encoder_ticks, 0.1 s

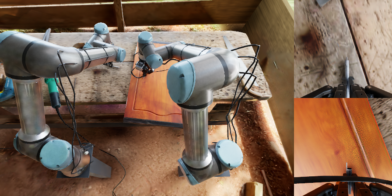R joints 111 -58 95 -127 -90 49, 550 -9 34, 0 0 -100, 47 88 0, 11. L joints 67 -56 95 -129 -90 84, 640 235 15, -1 0 -100, 96 -29 -1, 7. Camera -124 -8 945, 47 -1 -88, -1 -100 1
3307,1391,3125,608,1025,2604,11,2809,1411,3130,585,1024,3006,7

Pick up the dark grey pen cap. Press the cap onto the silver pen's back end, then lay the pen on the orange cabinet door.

3271,1328,3144,614,1102,2528,0,2820,1353,3111,640,968,3134,0
